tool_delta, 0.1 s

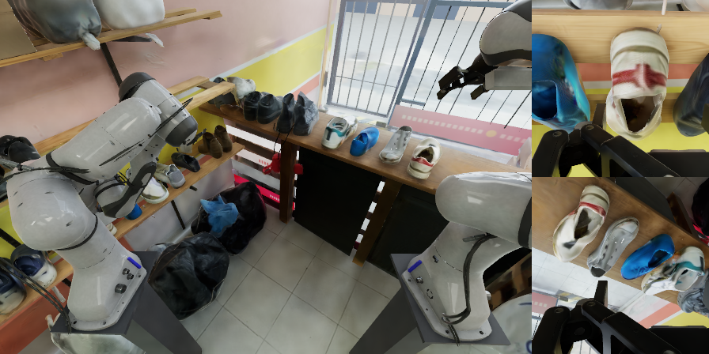R 530 316 662, 0 88 47, -100 -2 5, 89. L -750 795 628, -39 87 31, -61 0 -79, 89. Camera 720, -3 67 74, 100 4 0

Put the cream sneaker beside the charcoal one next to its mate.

L495494526495500494500
